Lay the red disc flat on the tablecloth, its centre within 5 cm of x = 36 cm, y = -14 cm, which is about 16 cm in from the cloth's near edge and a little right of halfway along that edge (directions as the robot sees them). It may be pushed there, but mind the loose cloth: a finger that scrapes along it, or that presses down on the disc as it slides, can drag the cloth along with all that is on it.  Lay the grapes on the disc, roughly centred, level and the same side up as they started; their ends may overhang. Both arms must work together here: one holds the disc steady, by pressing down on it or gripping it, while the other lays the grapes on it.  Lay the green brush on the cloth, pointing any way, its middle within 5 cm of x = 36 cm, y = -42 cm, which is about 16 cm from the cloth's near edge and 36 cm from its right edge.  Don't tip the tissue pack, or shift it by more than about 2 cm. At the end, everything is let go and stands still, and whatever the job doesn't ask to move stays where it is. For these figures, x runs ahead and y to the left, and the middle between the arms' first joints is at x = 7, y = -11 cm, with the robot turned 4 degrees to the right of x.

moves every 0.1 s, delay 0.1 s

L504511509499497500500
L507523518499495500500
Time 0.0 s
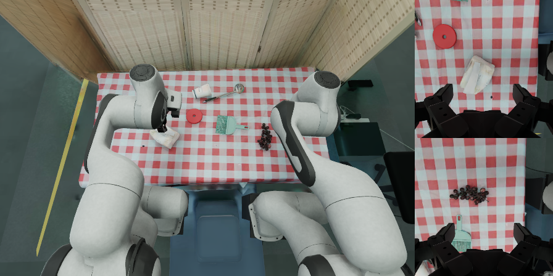C571 R582704333499600499493499400085e576621216 L460704341500600502495502400085e452620223

L514543533498491500500
L519562545497488500500
L523576551496486500500
L525583553496485499500
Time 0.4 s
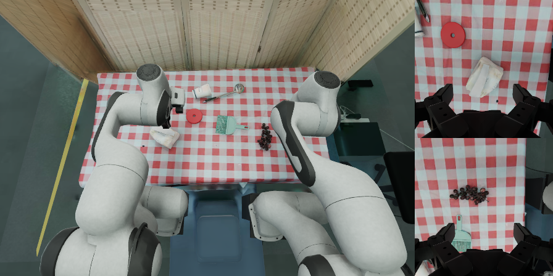C571 R582704333499600499493499400085e576621216 L462713350499600504502504400085e453616233

L525585553496483499500
L523583553496482498500
L520583550496481498500
L518583547497480499500
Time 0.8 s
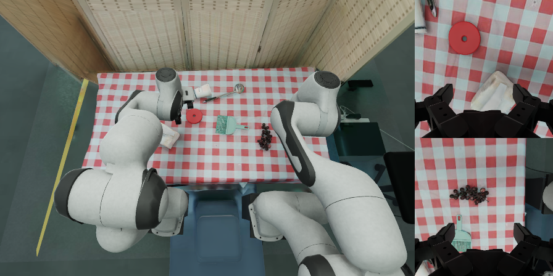C571 R582704333499600499493499400085e576621216 L468733362498600503515504401085e456612258

L514574539497483499500
L510564532498486500500
L506542522498492500500
L503522514499495501500
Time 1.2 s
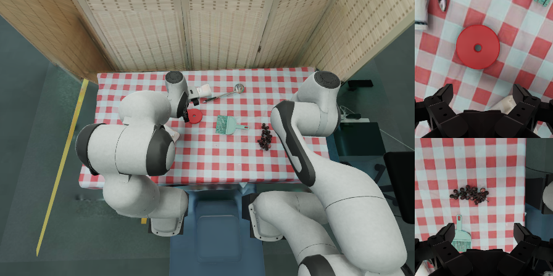C571 R582704333499600499493499400085e576621216 L472757374500600501533501406085e457617286

L501508508
L499502505
L499501503
L499502501
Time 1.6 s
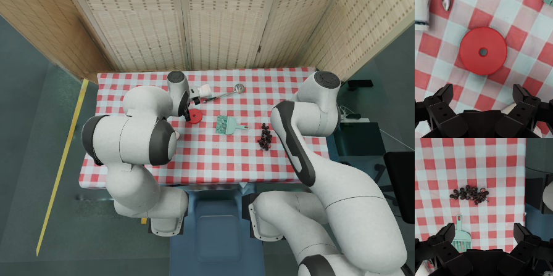C571 R582704333499600499493499400085e576621216 L473760376500600500536500407085e457619292

L499502501
L499502500
L500502500
L500502500
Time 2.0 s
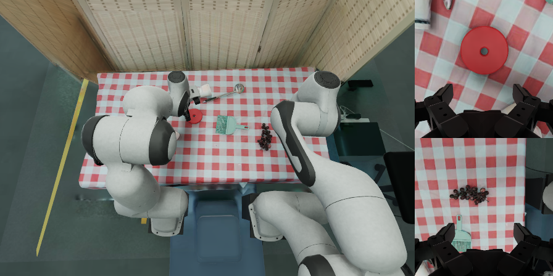C571 R582704333499600499493499400085e576621216 L473760376499600500537501407085e457619292

L500502500
L500502500
L500502500
hold
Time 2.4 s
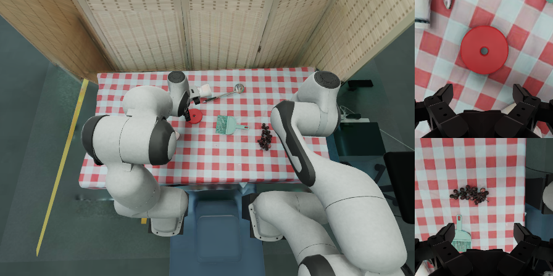C571 R582704333499600499493499400085e576621216 L473760376499600500537501407085e457619292

hold
hold
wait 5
L500515499
L501529498
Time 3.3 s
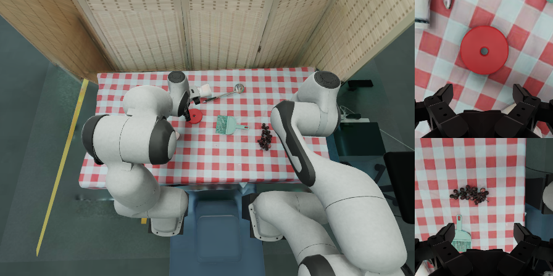C571 R582704333499600499493499400085e576621216 L473761376499600500537500407085e457620293

L501540498
L501545497
L500539498
L498530500
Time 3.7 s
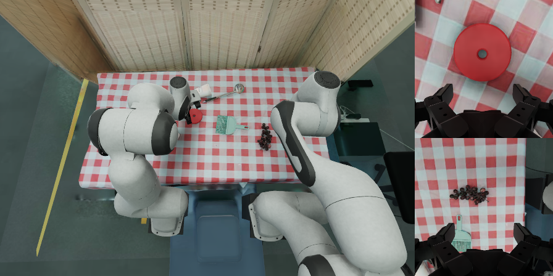C571 R582704333499600499493499400085e576621216 L473771375499600500536500407085e458623299

L498518502
L498510504
L498505504
L498504503
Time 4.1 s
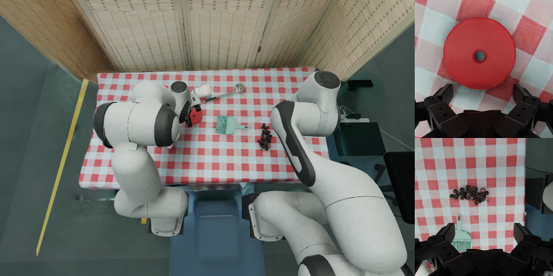C571 R582704333499600499493499400085e576621216 L473778375500600499536499407085e458627305

L498503502
L498502502
L498501501
L498500502
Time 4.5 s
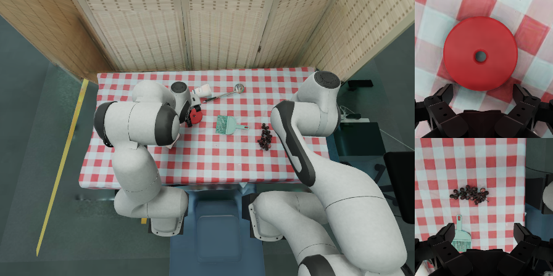C571 R582704333499600499493499400085e576621216 L473779375500600499536499407085e458628306

L498500502
L498500502
L503500502
L508500503
L512501504
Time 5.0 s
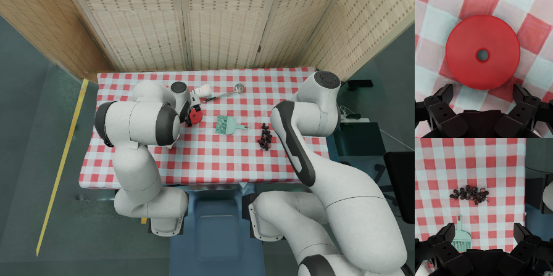C571 R582704333499600499493499400085e576621216 L473779376499600500537500407085e458628306

L513501504
L512501505
L511501504
L511501504
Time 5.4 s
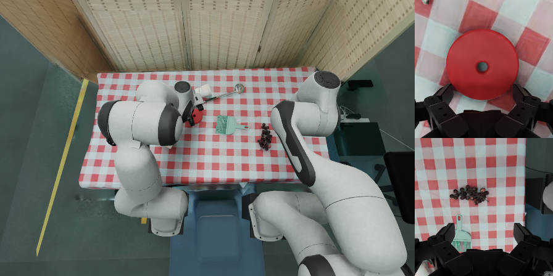C571 R582704333499600499493499400085e576621216 L477779377499600501537501407085e460628307

L511501504
L512501504
L512500504
L508500502499500500473
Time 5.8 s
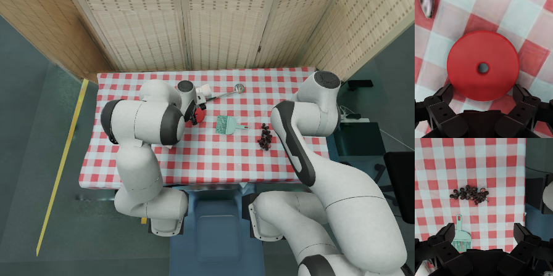C571 R582704333499600499493499400085e576621216 L481779379500600502537502407085e461629307

L504500500498500501473
L501500499498500501474
L500500498498500501479
L502487494498501501479
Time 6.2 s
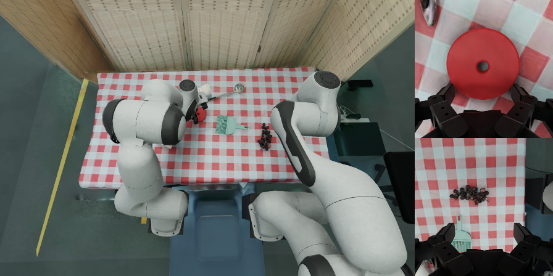C571 R582704334499600499493499400085e576621216 L482779380500600502536502407079e462629308

L504474491498501501479
L515470470499510500490
L527467450499518500490
L535473429500525500490
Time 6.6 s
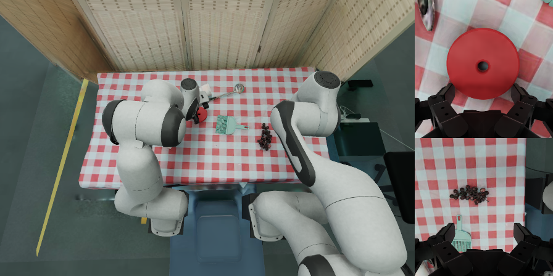C571 R582704334499600499493499400085e576621216 L485776378499600501533501406079e462628305

L537479415499529500490
L535484411500529500490
L533488413501529500490
L530491418502528500490
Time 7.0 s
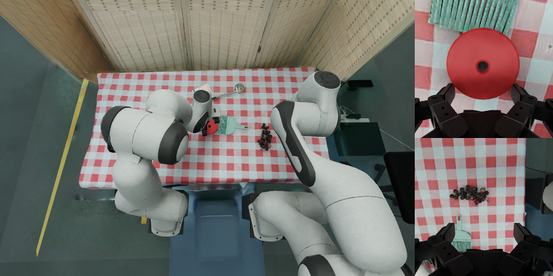C571 R582704334499600499493499400085e576621216 L500773357500600499508499400079e465622295

L529493421502527500490
L522495434502523500490
L516496446502518500490
L504495468502512500490
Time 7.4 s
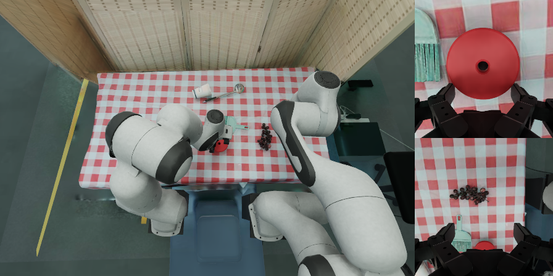C571 R582704334499600499493499400085e576621216 L512773335500600499484498401079e469619287

L497494484502507500490
L492493494502503500490
L491493497502502500490
L491493497502502500490
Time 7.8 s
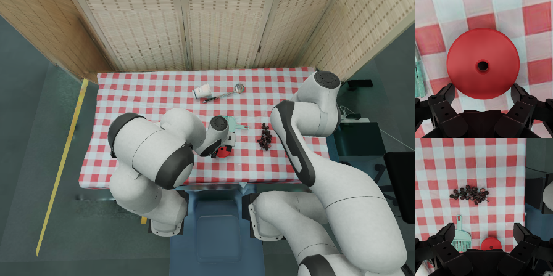C571 R582704334499600499493499400085e576621216 L515774330499600499478498402079e470618285

L491493497502502500490
L491493497502502500490
L493494498
L495496499
L498499500
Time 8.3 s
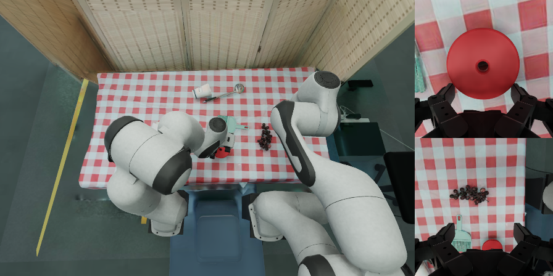C571 R582704334499600499493499400085e576621216 L513772329499600500477500403079e469617282

hold
L502502500
L502503500
L502503500
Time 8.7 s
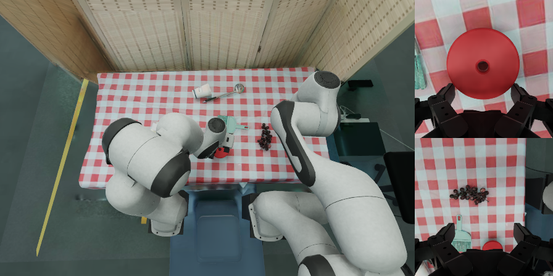C571 R582704334499600499493499400085e576621216 L512771329499600501476501403079e468617281

L502503500
L502503500
L502503500
L502503500
L502503500
L502502500
L502502501
L502501501
L502500502
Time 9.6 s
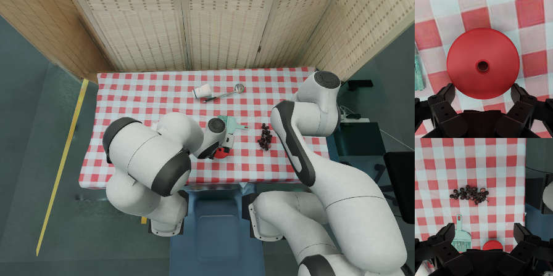C571 R582704334499600499493499400085e576621216 L512772329499600501476500403079e469617282

L502500502
L501500502
hold
hold
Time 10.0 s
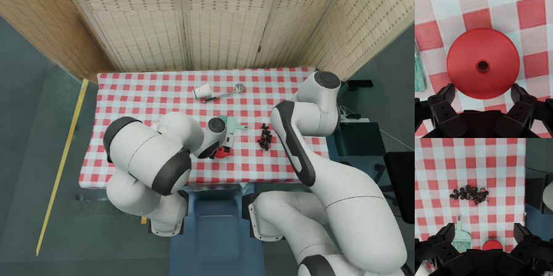C571 R582704334499600499493499400085e576621216 L513772329500600501476500403079e469617282

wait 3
R501514503501513500500 L499506500
R502527506501526499500 L498512500
R504543509501538499500 L498515500
R504554510500545500500 L498516501
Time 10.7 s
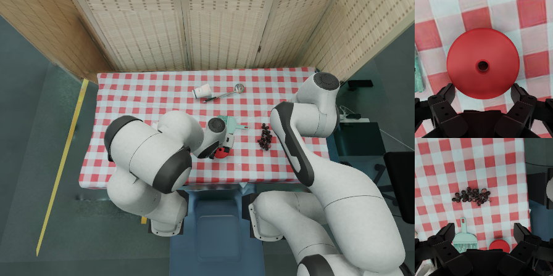C571 R583705334499600500483500401085e576621216 L512773329500600500476500403079e469617283

R504561512498548501500 L501513500
R505562513498549501500 L503510499
R505562514498550502500 L504507499
R504561514498550502500 L504506499
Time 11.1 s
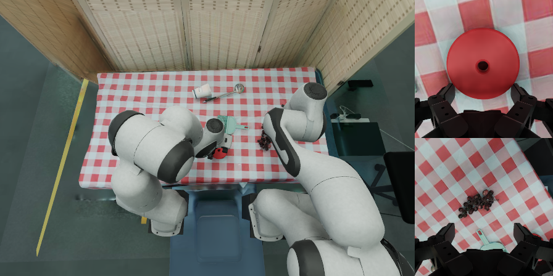C571 R584721338501600503435502424085e571617224 L511777329500600499476499403079e470620288

R504560513498550502500 L504504499
R503560513498550502500 L504502499
R503560513498550502500 L504501499
R503561513498550503500 L503500499
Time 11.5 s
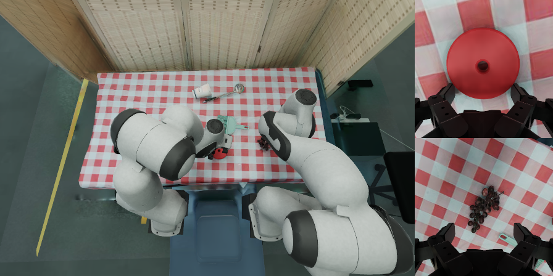C571 R586737341502600502406503467085e569614240 L511779329500600499476499403079e471620290

R502559513498547503495 L503500499
R502556512498545503495 L503500499
R500541510498531503500 L503500499501499500514
R500526508498517502500 L502500499501500500506
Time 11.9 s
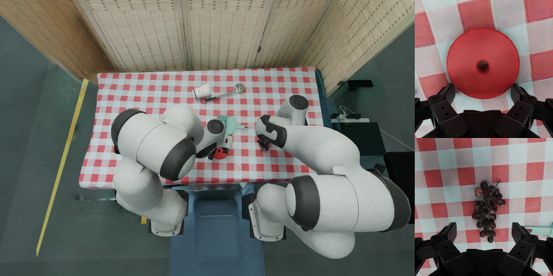C571 R587752344501600501401501514080e572612256 L512779329499600500476500403079e471620290

R500513507499507501500 L501499500501500500506
R500506506
R500504505 L493489502
R500504503 L488478503
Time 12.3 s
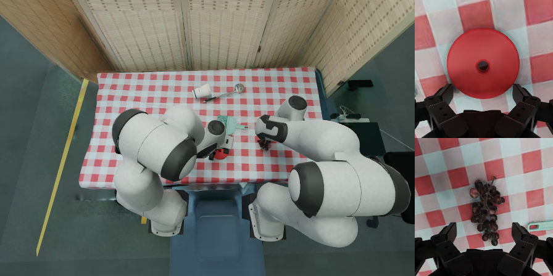C571 R587755345500600500403500524080e575613262 L512779329500600501476501403085e471620289

R500505502 L486464504
R501505502 L483452503
R500504502 L483458500500502498500
R500503501 L484469496500502495500
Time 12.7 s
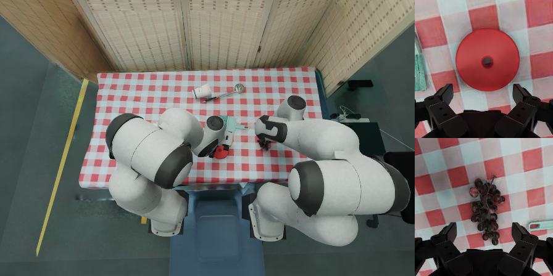C571 R587756345501600500403501525080e575613263 L512772332501600500478500402085e469618284

L485483492497502488484
L487493490495502483484
L491497490493503475468
L496497490492503468482
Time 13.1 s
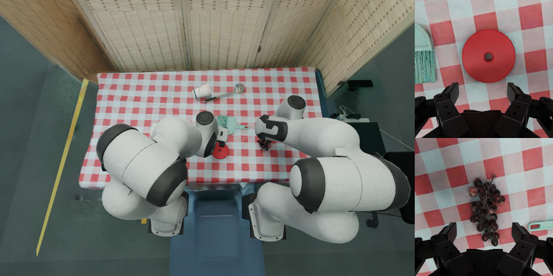C571 R587757346500600500403500525080e576613265 L510767332513599497479500402068e467615276

L500496490491503462466
L505494494490502456481
L509492501491501452467e482506531
L510492507492500451482e479512545
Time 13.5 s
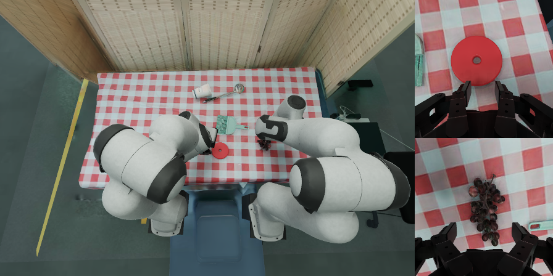C571 R587757346500600500403500525080e576613265 L509768327540591487477496403034e465615278

L508494511494499456472
L508498511495498463487
L511500509497499472484
L513500508499499478495
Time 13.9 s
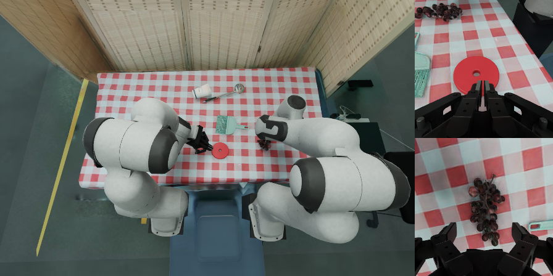C571 R587757346500600500403500525080e576613265 L508766328573566480476496403005e459618289

L513498507501499485500
L511496507502499490500
L509493507504499493500
L508492507504499494500
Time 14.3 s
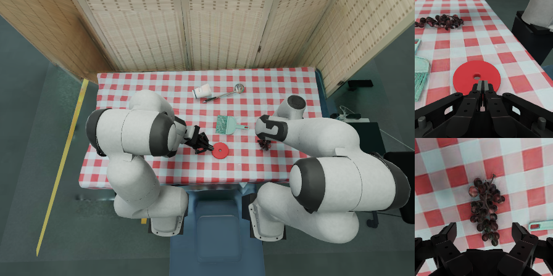C571 R587757346500600500403500525080e576613265 L510768328579557478476495403001e457622298

L507491506504499494499
L507491505504499494499
L506493505504499495499
L503495503503499496499
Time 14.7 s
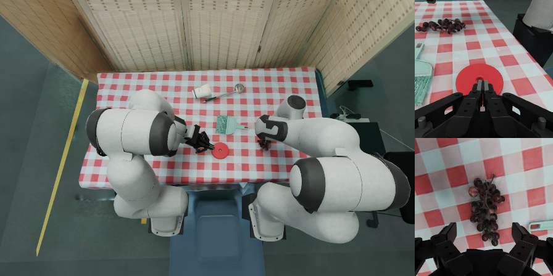C571 R587757346500600500403500525080e576613265 L511767329581555479476497403001e456623298

L502497501
L501498500
hold
hold
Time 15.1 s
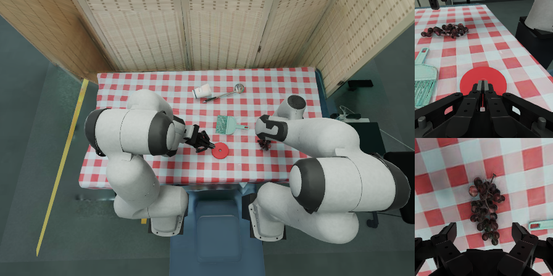C571 R587756346500600500403500525080e576613264 L511766330583553481477500403001e456623298

hold
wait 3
R499517496 L499508499
R498532493500499500500 L499516500
R498546494 L498520500
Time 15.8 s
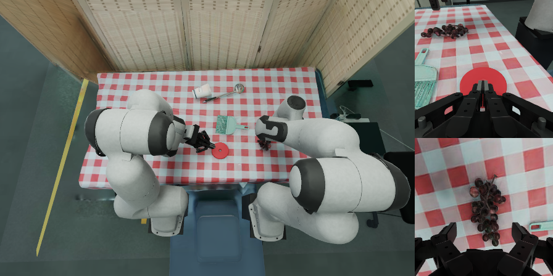C571 R587757345501600500403501524080e576613265 L512766330583553481477501403001e456623299

R496556496 L497522500
R496553500499501504500 L497521503
R498547504498502505500 L498518505
R500537506498502505500 L498516506
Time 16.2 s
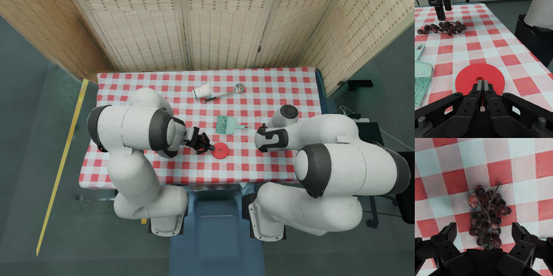C571 R586768342504600501402503522080e581615274 L511770328583552480477500403001e456625302

R501527509499502504500 L498515506
R500521511500502503500 L498512506
R500518511500502502500e505511527 L498510506
R499515510500502502500e503510523 L498509505
